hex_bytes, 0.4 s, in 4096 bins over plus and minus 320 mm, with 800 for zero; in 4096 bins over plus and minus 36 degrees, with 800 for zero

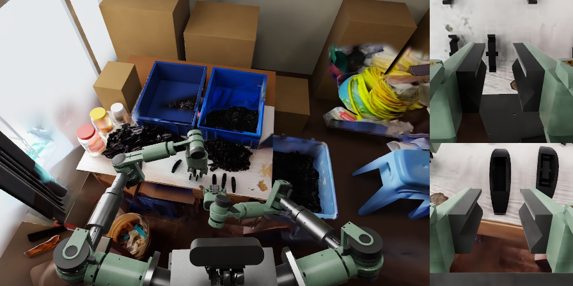R 17 1148 514, -1 71 71, 100 -1 2, 30. L -67 1143 588, 0 100 0, 99 0 -16, 20. Camera 1188, 1 83 56, 100 -1 0

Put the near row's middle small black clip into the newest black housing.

80C7FB82380080080093E7D6802868800800800C71
